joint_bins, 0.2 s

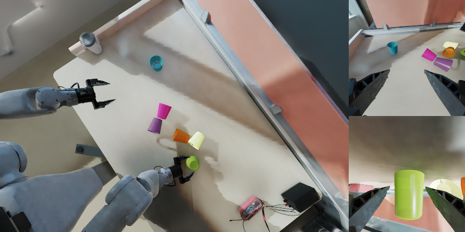R joints 3 -105 -99 -98 48 55 -18, 467 -249 37, 79 -29 -54, 33 94 -2, 82. L joints 162 -29 -131 -133 -64 19 7, 352 302 184, 78 -20 -60, -26 -97 0, 83. Camera 506 -28 997, 5 6 -100, 82 -57 0

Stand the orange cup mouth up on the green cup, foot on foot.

142 124 140 108 135 136 129 255 128 128 128 128 128 128 128 255
